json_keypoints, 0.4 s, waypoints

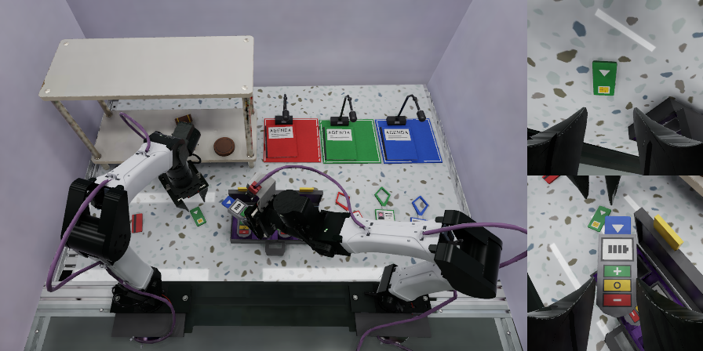R 181 48 142, 49 77 -41, 82 -57 -9, 40. L 250 210 70, 6 2 -100, 56 -83 1, 50. Camera -176 -5 964, 49 2 -87, 0 -100 -2
{"right": {"points": [121.8, -43.7, 190.8, 156.5, 65.5, 144.3, 205.3, 31.4, 139.0]}, "left": {"points": [243.0, 206.7, 190.1, 269.6, 180.7, 70.8, 230.3, 238.7, 70.0]}}

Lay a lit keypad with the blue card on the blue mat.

{"right": {"points": [155.5, -87.2, 221.6, 207.8, 16.9, 191.3, 224.3, 5.9, 188.6]}, "left": {"points": [252.4, 216.3, 177.9, 276.3, 189.4, 58.1, 242.3, 250.9, 58.1]}}
